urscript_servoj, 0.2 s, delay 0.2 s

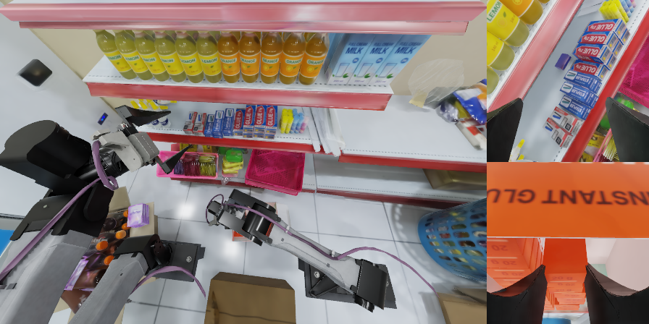R joints 67 176 102 -21 3 -29, 161 46 97, 2 -11 -99, 99 12 0, 36. L joints 12 42 32 3 58 45, 280 196 682, 69 -72 -7, -58 -51 -64, 86. Camera 58 4 976, 45 8 -89, 10 -99 -4
servoj([1.1763, 3.0769, 1.7837, -0.3728, 0.0535, -0.5068]) # right
rq_move(151) # right
servoj([0.2083, 0.7342, 0.5549, 0.0591, 1.0078, 0.7926]) # left
rq_move(2) # left

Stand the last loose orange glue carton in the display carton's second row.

servoj([1.1708, 3.0688, 1.7495, -0.3492, 0.0526, -0.5028]) # right
rq_move(170) # right
rq_move(0) # left
